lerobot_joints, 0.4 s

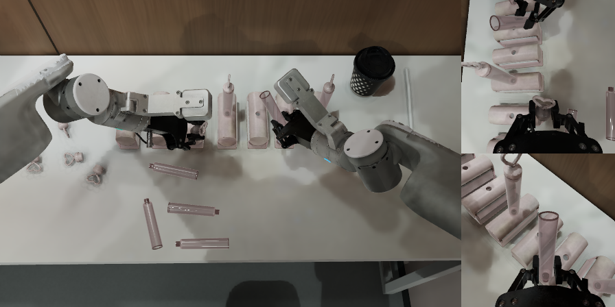R joints 83 49 -100 -96 81 28 -10, 570 -109 116, 63 43 -65, 66 -74 16, 19. L joints -90 40 100 -82 -46 16 -45, 530 58 149, 22 -62 -75, -96 -1 -27, 21. Camera 146 3 872, 42 -1 -91, 1 -100 2
{"right_j1.pos": 82.8, "right_j2.pos": 49.2, "right_j3.pos": -100.2, "right_j4.pos": -96.3, "right_j5.pos": 80.6, "right_j6.pos": 27.6, "right_j7.pos": -10.4, "right_grip.pos": 27, "left_j1.pos": -90.3, "left_j2.pos": 40.0, "left_j3.pos": 100.1, "left_j4.pos": -81.8, "left_j5.pos": -45.8, "left_j6.pos": 15.6, "left_j7.pos": -45.4, "left_grip.pos": 30}

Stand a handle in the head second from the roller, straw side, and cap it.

{"right_j1.pos": 77.6, "right_j2.pos": 51.4, "right_j3.pos": -98.7, "right_j4.pos": -98.6, "right_j5.pos": 81.4, "right_j6.pos": 17.2, "right_j7.pos": -18.1, "right_grip.pos": 0, "left_j1.pos": -86.8, "left_j2.pos": 35.7, "left_j3.pos": 94.7, "left_j4.pos": -79.7, "left_j5.pos": -55.0, "left_j6.pos": 20.4, "left_j7.pos": -37.2, "left_grip.pos": 0}
